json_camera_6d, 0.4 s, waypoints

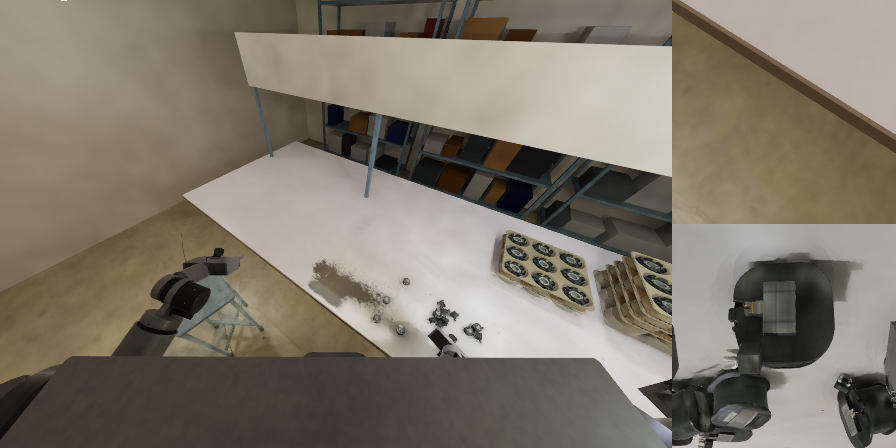R 441 459 724, 48 32 82, -57 -60 56, 47. L -425 133 762, 1 -9 100, 100 1 -1, 78. Base. Camera 890, 1 -69 -72
{"right": {"position": [0.441, 0.459, 0.724], "rotation": [-0.665, 0.739, 0.106, -0.572, -0.595, 0.565], "gripper": 0.047}, "left": {"position": [-0.425, 0.133, 0.762], "rotation": [0.006, -0.996, -0.092, 1.000, 0.006, -0.009], "gripper": 0.078}, "base": [0.000, 0.000, 0.000]}

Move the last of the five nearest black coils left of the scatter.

{"right": {"position": [0.463, 0.470, 0.757], "rotation": [-0.672, 0.735, 0.091, -0.572, -0.594, 0.566], "gripper": 0.047}, "left": {"position": [-0.425, 0.133, 0.762], "rotation": [0.005, -0.996, -0.091, 1.000, 0.006, -0.009], "gripper": 0.077}, "base": [0.000, 0.000, 0.000]}
